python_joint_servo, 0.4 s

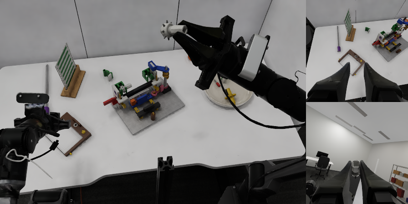R joints 75 57 -82 39 0 -63, 103 -53 673, 28 82 49, 83 -47 31, 15. L joints -5 38 -48 -2 58 3, 199 282 295, 71 -10 -70, -13 -99 0, 25. Camera -291 43 1039, 57 -6 -82, -10 -99 0
right.servo_j([1.303, 0.997, -1.438, 0.680, 0.005, -1.092])
right.gripper.move(0.015)
left.servo_j([-0.085, 0.656, -0.835, -0.043, 1.006, 0.059])
left.gripper.move(0.025)

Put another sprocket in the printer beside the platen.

right.servo_j([1.273, 1.037, -1.490, 0.667, 0.095, -1.139])
right.gripper.move(0.000)
left.gripper.move(0.024)
